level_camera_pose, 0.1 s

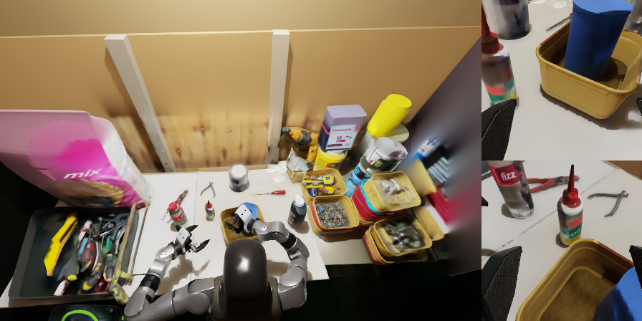R -28 868 378, -73 43 53, 61 4 79, 73. L -156 909 319, 71 32 63, 69 -9 -72, 82. Camera 1065, 1 78 62, 100 -1 0
R493717345427543553561504579073 L461727330571532563569491428082

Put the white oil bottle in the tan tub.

R481727352437550559569502573073 L457727326567529569572496431082
